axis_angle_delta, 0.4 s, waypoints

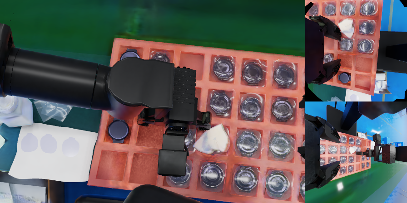R 299 -219 142, 0 63 -77, 100 0 0, 73. L 307 7 -9, -1 -1 -100, -2 100 -1, 77. Camera 149 37 906, 22 2 -98, 10 -100 0

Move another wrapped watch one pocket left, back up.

right position: 0.0 0.0 0.0; rotation: -0.97 -0.09 0.24 0.1; gripper: 7.3
left position: -0.1 0.5 -0.8; rotation: -0.63 -0.78 -0.04 0.6; gripper: 7.6
